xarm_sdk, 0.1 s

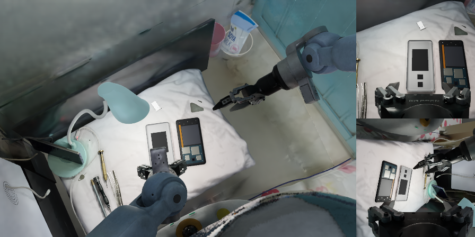R 362 -225 278, 12 79 -60, 4 60 80, 98. L 336 -25 148, 39 -14 -91, -34 -94 0, 88. Camera 112 40 1305, 26 -14 -95, -47 -88 0
right.set_servo_cartesian([362.3, -225.3, 277.9, 126.7, 2.3, 172.9])
right.set_gripper_position(807)
left.set_servo_cartesian([336.5, -25.4, 148.4, -179.8, -24.6, -20.1])
left.set_gripper_position(718)

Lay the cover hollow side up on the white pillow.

finish()
